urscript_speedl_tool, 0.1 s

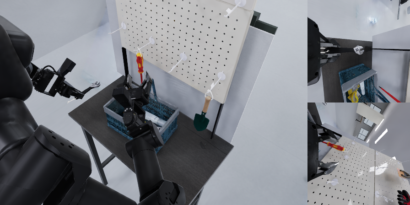R -62 650 716, 5 -23 97, 92 -37 -13, 69. L -365 872 824, 44 81 38, 72 -8 -69, 21. Camera 1013, 0 75 66, 100 0 0

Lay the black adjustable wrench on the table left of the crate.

speedl(in_tool([-0.019, -0.017, 0.052, -0.07, -0.24, 0.38]), a=5) # right
rq_move(87) # right
speedl(in_tool([-0.056, -0.049, 0.114, 0.21, 0.03, 0.02]), a=5) # left
rq_move(255) # left
